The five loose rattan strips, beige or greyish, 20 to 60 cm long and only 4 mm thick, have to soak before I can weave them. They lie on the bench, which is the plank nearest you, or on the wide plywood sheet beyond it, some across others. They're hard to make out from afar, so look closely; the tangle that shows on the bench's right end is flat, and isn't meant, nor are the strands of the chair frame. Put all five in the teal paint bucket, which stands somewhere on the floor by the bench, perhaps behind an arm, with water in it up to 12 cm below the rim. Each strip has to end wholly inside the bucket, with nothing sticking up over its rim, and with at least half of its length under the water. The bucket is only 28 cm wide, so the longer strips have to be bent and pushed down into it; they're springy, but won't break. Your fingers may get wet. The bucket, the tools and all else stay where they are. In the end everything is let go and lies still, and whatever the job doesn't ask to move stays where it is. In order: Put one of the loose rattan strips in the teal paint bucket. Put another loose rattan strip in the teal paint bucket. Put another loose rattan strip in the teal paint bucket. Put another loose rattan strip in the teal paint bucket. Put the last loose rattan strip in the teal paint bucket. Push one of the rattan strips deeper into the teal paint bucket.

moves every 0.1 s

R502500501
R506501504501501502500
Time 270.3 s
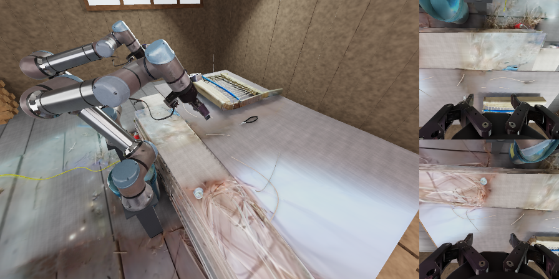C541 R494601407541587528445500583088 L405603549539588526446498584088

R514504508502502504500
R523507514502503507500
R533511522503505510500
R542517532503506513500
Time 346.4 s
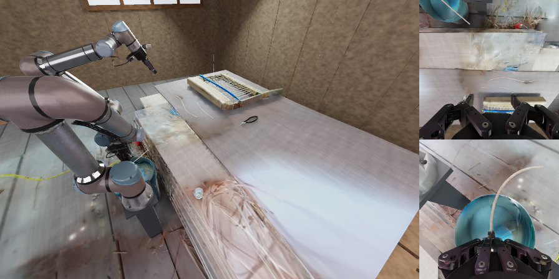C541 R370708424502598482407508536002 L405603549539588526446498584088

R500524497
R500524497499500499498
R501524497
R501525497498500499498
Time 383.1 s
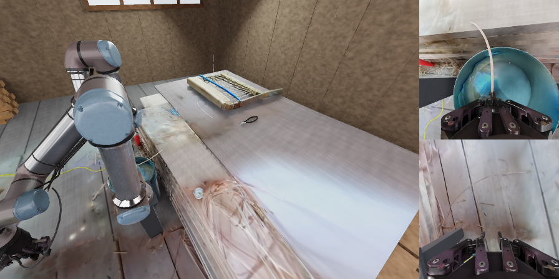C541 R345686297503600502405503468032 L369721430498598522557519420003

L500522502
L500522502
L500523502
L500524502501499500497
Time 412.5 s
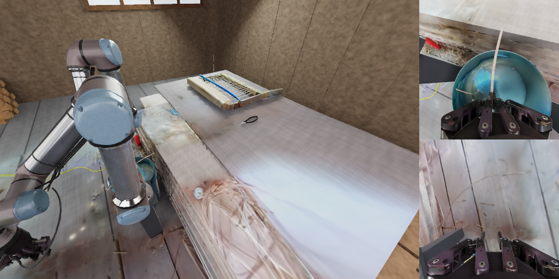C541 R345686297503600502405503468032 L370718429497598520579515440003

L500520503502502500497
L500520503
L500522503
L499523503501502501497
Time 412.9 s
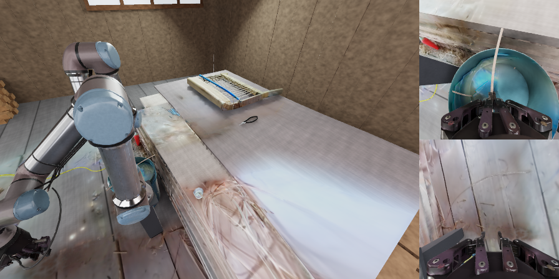C541 R345686297503600502405503468032 L369723429497598522578515439003

L499524503
L499525503501502501497
L499525504
L500520503
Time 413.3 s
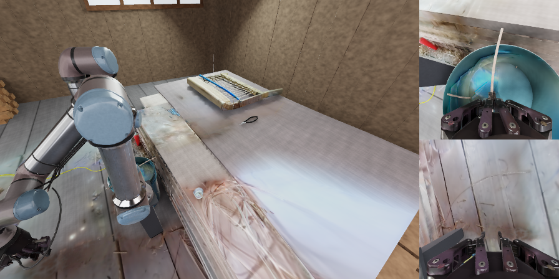C541 R345686297503600502405503468032 L369729430497597522577516438003

L500520503502502500497
L500520503
L500522503
L500523503502502501497
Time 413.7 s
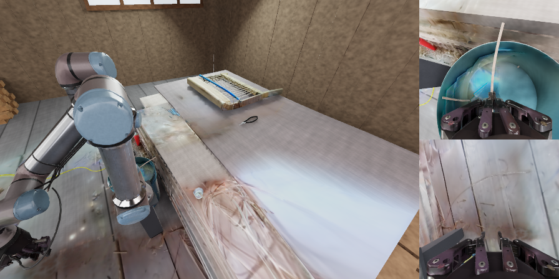C541 R345686297503600502405503468032 L369733431497597523576517438003

L500524503
L500525503
L500525503501502501497
L500520502
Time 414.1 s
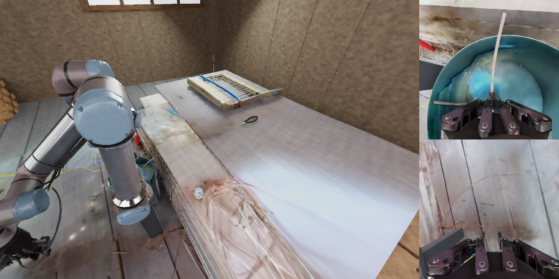C541 R345686297503600502405503468032 L369739432497597525575519437003

L500520502
L500520502501501500497
L500522502501501500497
L500524503501502501497
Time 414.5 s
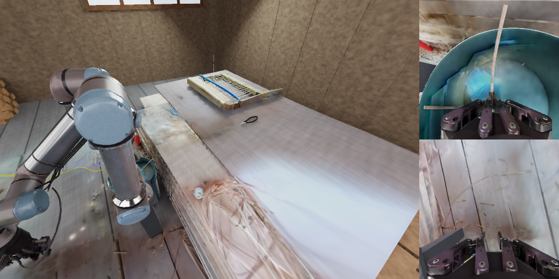C541 R345686297503600502405503468032 L369744432497597525574519436003

L500525503
L500525503502502501497
L500525503
L500520502
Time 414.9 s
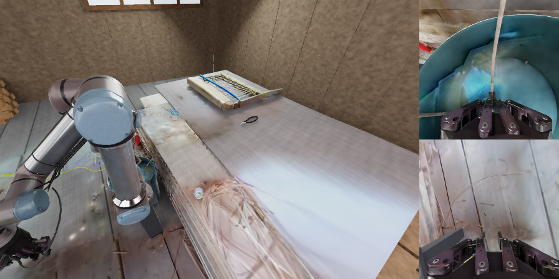C541 R345686297503600502405503468032 L369750433496596526573520435003

L500520502501501500497
L500521502501502500497
L500522503
L500524503501502501497
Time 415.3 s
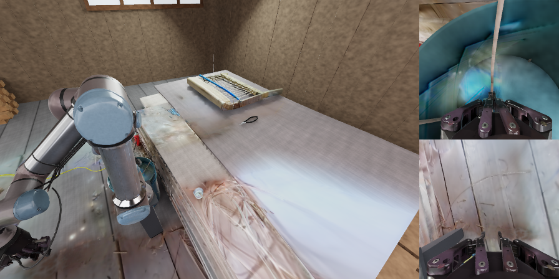C541 R345686297503600502405503468032 L369755433497596527572521434003

L500524503
L499525503502502501497
L499525503
L500520502
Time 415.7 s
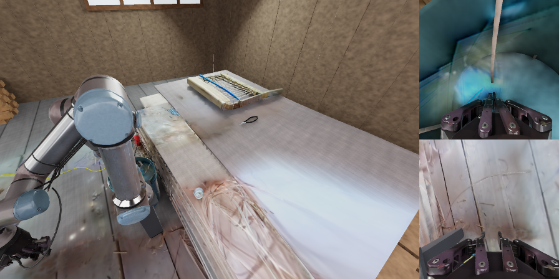C541 R345686297503600502405503468032 L369760434496596528571522433003

L500520502
L500521502501502500497
L500522503
L500524503501502501497
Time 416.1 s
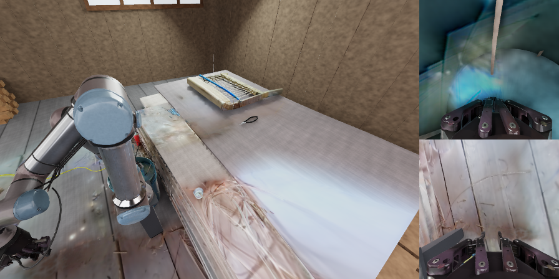C541 R345686297503600502405503468032 L369765435496596529570523433003

L500525503
L500525503501502501497
L500525503
L500520503
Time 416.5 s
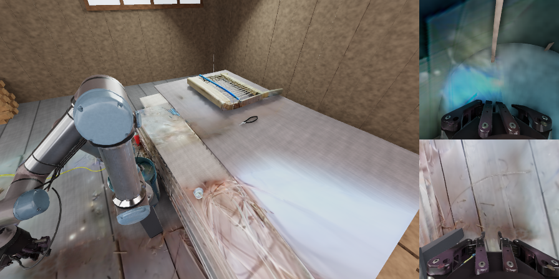C541 R345686297503600502405503468032 L369771435496595530569524432003

L500520503501501500497
L500521503502502501497
L500523503
L499524503
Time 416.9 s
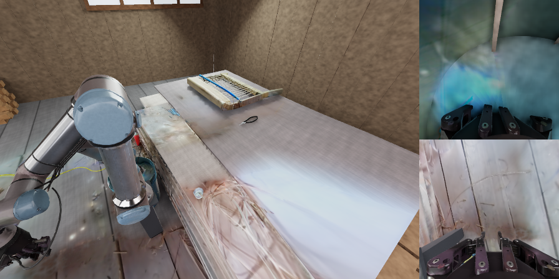C541 R345686297503600502405503468032 L369776436496595531568525431003

L499525503
L499525503501502501497
L500525503
L500520502
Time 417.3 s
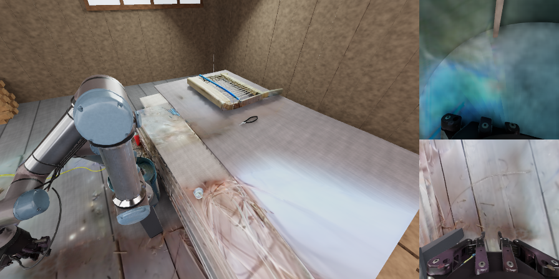C541 R345686297503600502405503468032 L369781437496595532567526430003

L500514501501501500529
L500509501501501500529
L500505501501500500529
L500503501501500500529
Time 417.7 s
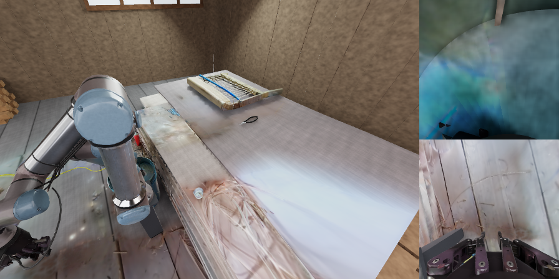C541 R345686297503600502405503468032 L369784437496595532566527430020

L500502500500500500520
hold
hold
hold
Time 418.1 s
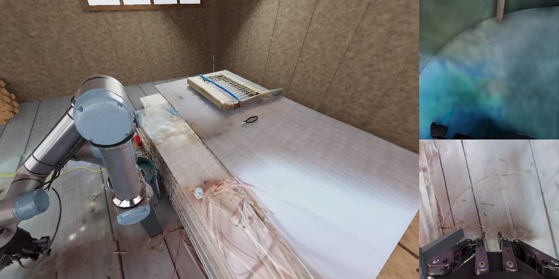C541 R345686297503600502405503468032 L369785437496594532566527430032

hold
hold
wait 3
L501476497
L501453493
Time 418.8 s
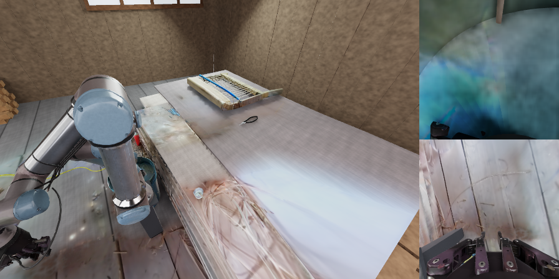C541 R345686297503600502405503468032 L369783437496595532566527430032

L501431490500497499500
L501416489500494498500
L501411492500487495500
L501410495500480493500
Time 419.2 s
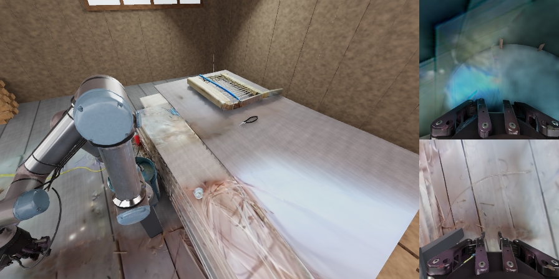C541 R345686297503600502405503468032 L369765434496595532570525433032

L501416499500475492500
L500421502500472491500
L500442503500477493500
L500462503500484495500
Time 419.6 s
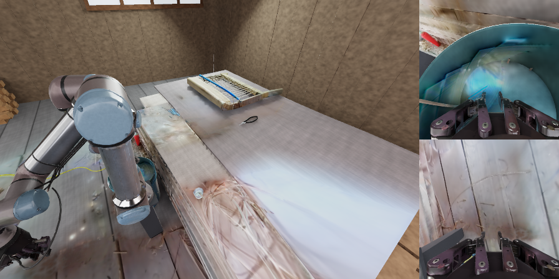C541 R345686297503600502405503468032 L369746433496595531584520449032

L500479503500491497500
L500489502500495498500
L500495501
L500498501
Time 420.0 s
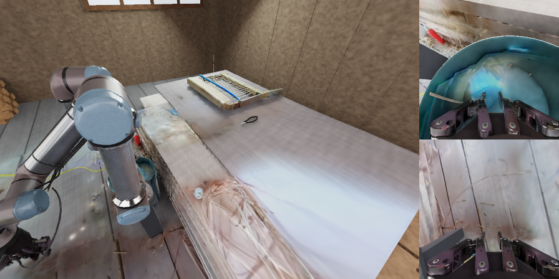C541 R345686297503600502405503468032 L369743434496595531587518454032

hold
hold
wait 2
L496501500502493499500
L492502501504485498500
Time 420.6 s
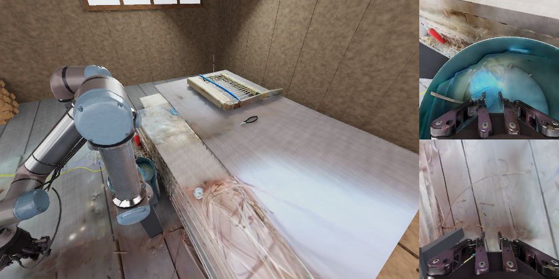C541 R345686297503600502405503468032 L369742434496595531588518456032

L488503503506477497500
L486503503507472497500
L485503504508469496500
L484503504508468496500
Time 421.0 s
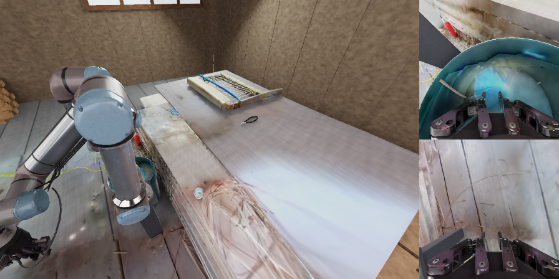C541 R345686297503600502405503468032 L366743435492593535596517476032

L484503504508467496500
L484503504509467496500
L484504503509467496500
L484504503509467495500
